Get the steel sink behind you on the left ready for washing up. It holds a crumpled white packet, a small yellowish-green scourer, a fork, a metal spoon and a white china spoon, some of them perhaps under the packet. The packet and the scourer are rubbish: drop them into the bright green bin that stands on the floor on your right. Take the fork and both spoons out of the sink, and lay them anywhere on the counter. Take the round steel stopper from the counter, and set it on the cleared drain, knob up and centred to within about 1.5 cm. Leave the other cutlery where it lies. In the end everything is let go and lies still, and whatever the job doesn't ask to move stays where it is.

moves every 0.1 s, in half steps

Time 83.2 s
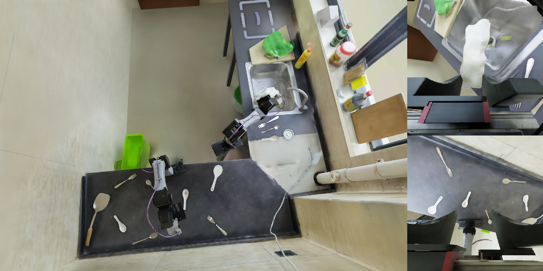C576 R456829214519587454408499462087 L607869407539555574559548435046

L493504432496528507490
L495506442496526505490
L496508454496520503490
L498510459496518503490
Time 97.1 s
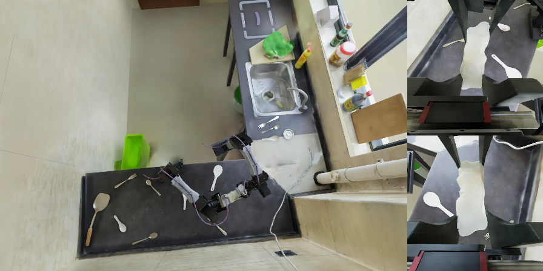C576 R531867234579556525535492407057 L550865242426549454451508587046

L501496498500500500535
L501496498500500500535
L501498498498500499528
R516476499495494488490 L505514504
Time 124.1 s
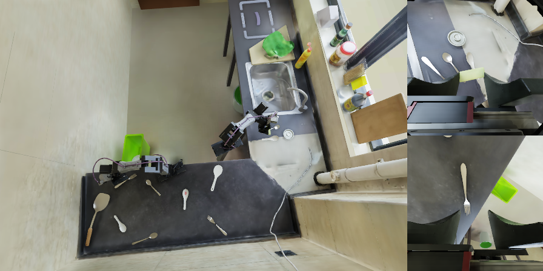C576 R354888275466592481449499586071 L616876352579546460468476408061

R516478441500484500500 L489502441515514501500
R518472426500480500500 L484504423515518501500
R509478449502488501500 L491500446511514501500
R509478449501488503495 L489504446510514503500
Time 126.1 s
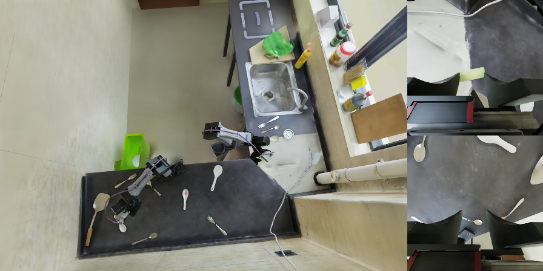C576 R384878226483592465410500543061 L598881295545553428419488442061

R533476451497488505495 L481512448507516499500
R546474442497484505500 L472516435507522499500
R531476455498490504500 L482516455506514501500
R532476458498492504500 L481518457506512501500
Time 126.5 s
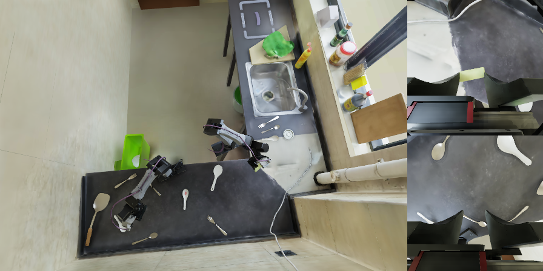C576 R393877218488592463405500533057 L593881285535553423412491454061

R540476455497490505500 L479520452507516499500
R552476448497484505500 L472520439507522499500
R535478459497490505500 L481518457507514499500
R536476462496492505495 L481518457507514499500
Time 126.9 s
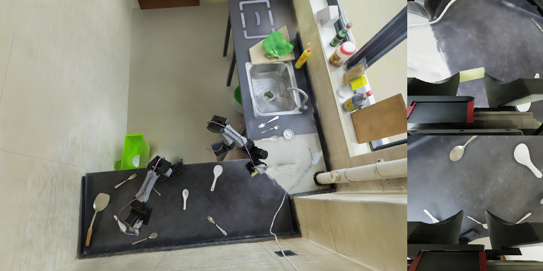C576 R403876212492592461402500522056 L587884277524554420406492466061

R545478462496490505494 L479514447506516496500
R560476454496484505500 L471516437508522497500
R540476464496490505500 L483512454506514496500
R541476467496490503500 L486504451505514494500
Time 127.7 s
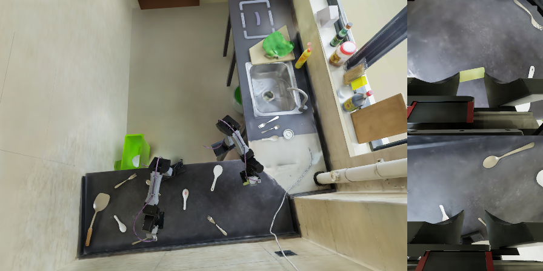C576 R425874204501591459400501499052 L575891261503559419401493491061

R555482474496490503500 L480500437499518488500
R571482472496484503500 L469506427499522488500
R548482474496492503500 L481502444498516490500
R548484479496492503500 L488506452498512490500
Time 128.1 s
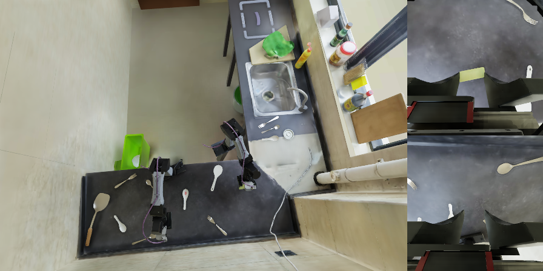C576 R437873203506591459401501488052 L568894253494559420400494504061

R555486482498490504500 L487510454498510490500
R573486482496486503500 L480518450499514488500
R551486483496492503500 L491512460498508490500
R552488485496492503500 L500512469498504490500
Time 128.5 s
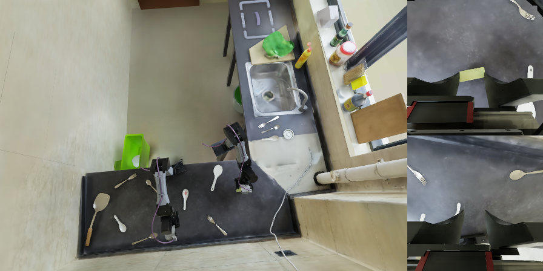C576 R448873203510591459403501478052 L564898248489559420401496511061

R558488486496490503500 L507512472498502490500
R574488489496486503500 L502522477500502491500
R549490486496492503500 L504518482501502494500
R550490489496492503500 L504514487501500494500
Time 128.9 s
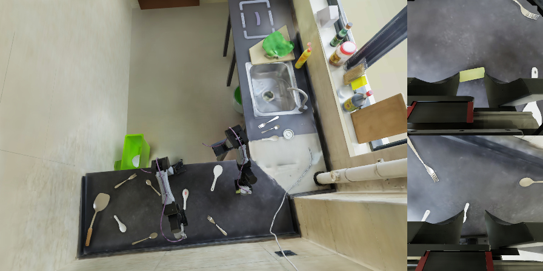C576 R460872205515590460405501467052 L564900246488559420401497512061

R559492493498490504500 L505512489501500494500
R555492491496492503500 L505512489501500494500
R548494492499494502500 L505516494501500494500
R542498492499496502500 L505518494501500494500
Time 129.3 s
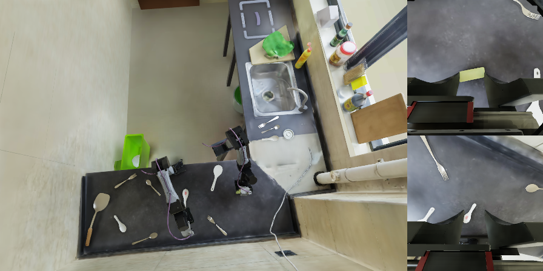C576 R469871207518590461409501459052 L564901245489558419401498512061

R530498488 L504518497503500495500
R515498483 L501516498
R503498479498506504500 L501512498503500495524
R502498477498506504500 L502510496503498495524
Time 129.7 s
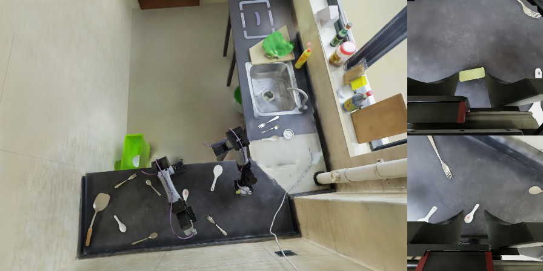C576 R472871209520590461410501457052 L564902245489558419401498513076

R502498477498506504500 L502510496503498495515
R501498476498506504500 L504510497
R499500484 L504508500
R500500491 L504506500
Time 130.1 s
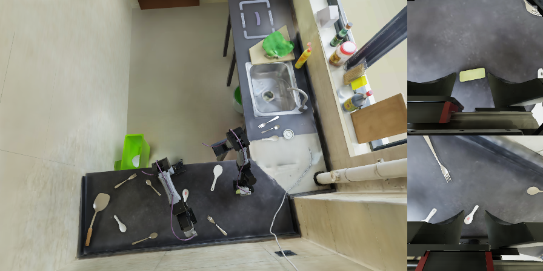C576 R472871206517590460409500459052 L564903245490559420401499512084

R501498494 L503496499
R502500496 L500488500
L500472500
L500454496
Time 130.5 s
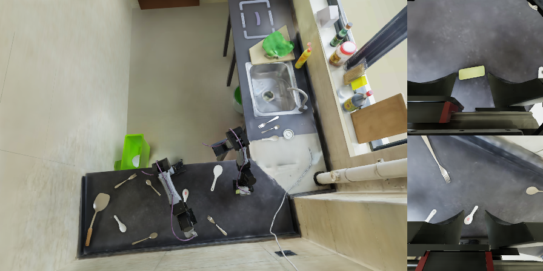C576 R472871206517590460408499460052 L563903247490562422401499512084

L503452488494500499500
L508444479490500497500
L509444478488500497500
L509444478488500497500
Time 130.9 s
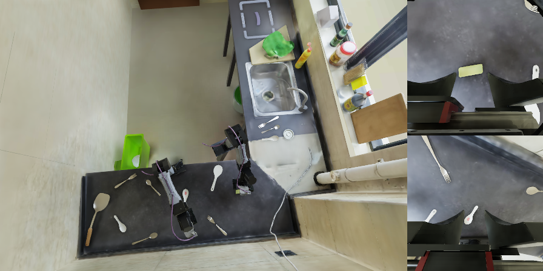C576 R472871206517590460409499460052 L563900248490562423401498512084

L509444478490500497500
L508446479490500497500
L508444479488500497500
L508446479488500497500
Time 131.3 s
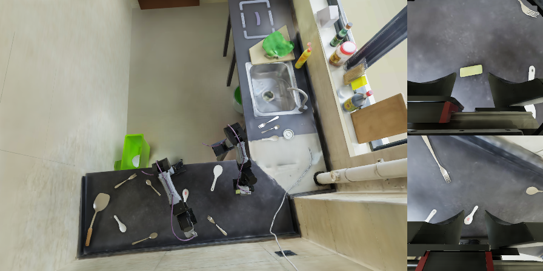C576 R472871206517590460409499460052 L563897248490562422401498512084

L507452481490500497500
L507458481490500497500
L507462481490500497500
L507464481490500497500
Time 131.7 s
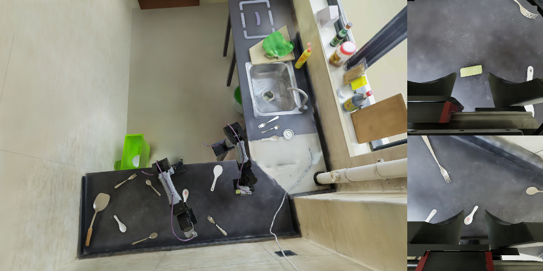C576 R472871206517590460409499460052 L563896247490562422401498512084

L507464481490502497500
L507464481490500497500
L505468485492500498500
L502482492
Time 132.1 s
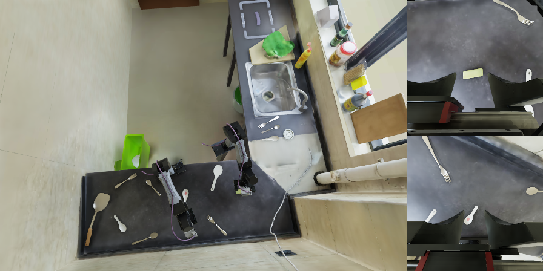C576 R472871206517590460409499460052 L564892245491559420401500512084

L499494497
hold
hold
L511484510501494503500
L526470519501488503500
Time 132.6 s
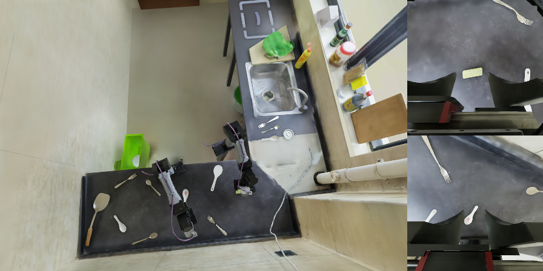C576 R472871206517590460409499460052 L564891246491561421401499511084

L548462530499478502500
L567466540497468501500
L559480540501470503500
L558492546503466504500
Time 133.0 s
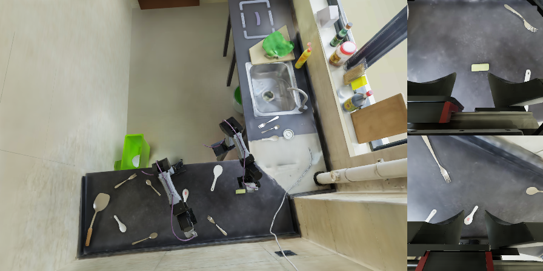C576 R472871206517590460409499460052 L572885252501560420400499498084

L562500555505462504500
L560502554505464503500
L557510561507464504494
L558514568508462506494
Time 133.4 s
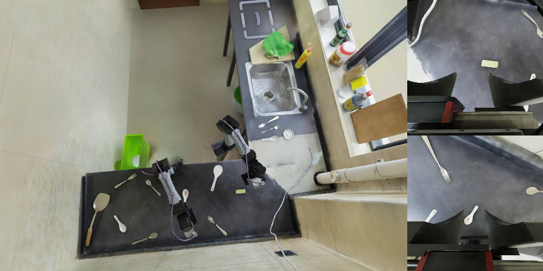C576 R472871206517590460409499460052 L582883260514560422402498480081

L555516565506464505500
L554518567506462505494
L553522573508462506494
L552524572510464507500
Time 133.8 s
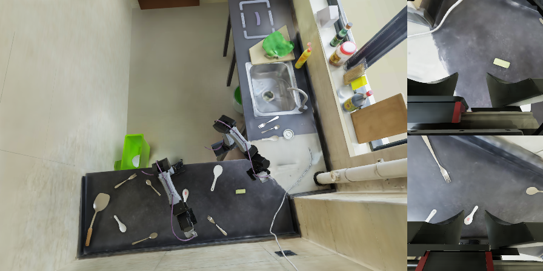C576 R472871206517590460409499460052 L592881269528561426407497462073

R513502506502494501500 L553524573510464507493
R526504510502490501500 L555522574508464506493
R538506514502488501500 L561516576507464504500
R548504519502484501500 L562512575507464504493
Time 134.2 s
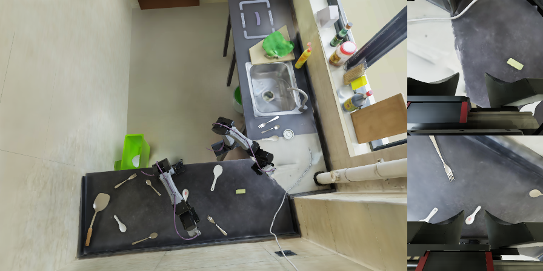C576 R477872208519591462411499454052 L601883280540564434416496445066

R558504522502482501500 L562508573507466504493
R565504521502480501500 L567504573507466504500
R548498512500486500500 L550506553506476501500
R553492510498486499500 L549506555506476501493
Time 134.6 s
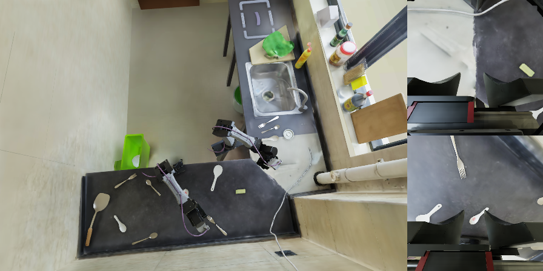C576 R486875213521592468417499444052 L609882290549565442426495433059

R562490510496484498500 L552508561507474504493
R576492517496480498500 L564506574507468504500
R556494509498486499500 L548508557508476502500
R556492509497486496500 L545508558508476502494
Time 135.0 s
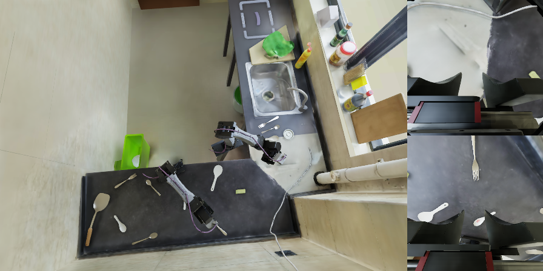C576 R496876217524593471425499434052 L617882299556566450436496423053

R562492510497484496500 L552508563505474503494
R577494520497480496500 L563506575505470503500
R559492511497484496500 L547508559505476503500
R558494513499484497500 L547508559505476503500
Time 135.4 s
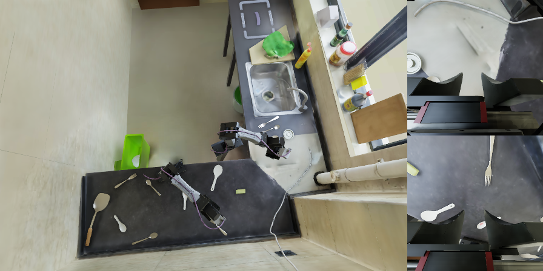C576 R506878221527593474432499426052 L625881308561567458446496416049

R565492514497482496500 L553506566505472503500
R578496523497478496500 L564506578505466503500
R557494515498484499500 L546508560505472503500
R560494514497484496500 L546508560504472502500
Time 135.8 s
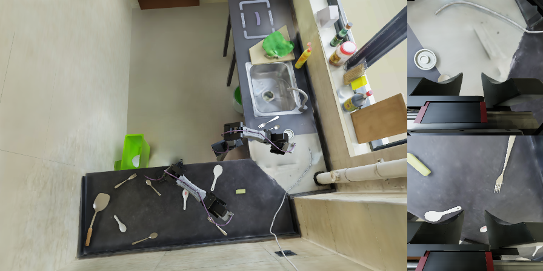C576 R517879225529593478440499420052 L633881316565568467458498409049

R568494515497480496500 L550508567504468502500
R579498525499476497500 L560508578503462504500
R584502528499472497500 L559510580505460504500
R583502530499472497500 L557510579503460504500
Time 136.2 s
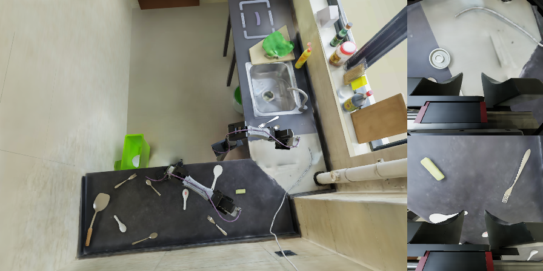C576 R529881229532593481450499413052 L641880326570569479472498404049

R581502531499472497500 L555510578503460504500
R580502532499470497500 L554512580503458504500
R579502534499468497500 L554512580503456504500
R575504532500466500500 L553514579503456504500
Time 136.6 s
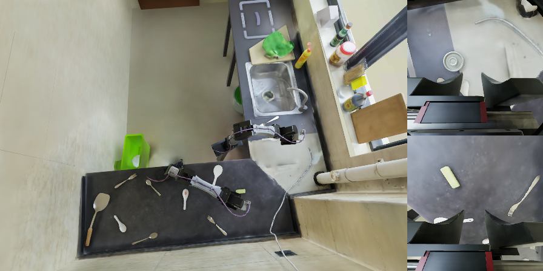C576 R543883235535593486464499407052 L650879335572569491489498401049

R577506533500464500500 L548522579503458504500
R578508531499464497500 L544530579503460504500
R570506530499466497500 L537534574502462505500
R560510527501470498500 L526540561502470505500
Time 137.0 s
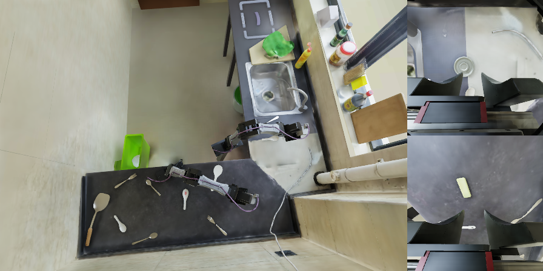C576 R555886241537593491480499402052 L657882345572569503506499400049

R551514523501474498500 L517542546503476504500
R542516518501478498500 L510542538503482504500
R533514518500480500500 L506542534502484505500
R522506513500484500500 L503538530502486505500
